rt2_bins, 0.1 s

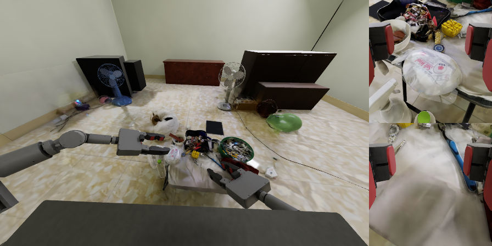R 508 -214 60, 72 37 -59, 46 -89 0, 106. L 615 156 173, 37 -79 -50, -92 -40 -4, 106. Base. Camera 133 3 748, 79 2 -62, 3 -100 1

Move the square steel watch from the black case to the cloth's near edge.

0 141 128 139 130 127 124 0 128 128 127 128 128 128 0 128 128 128
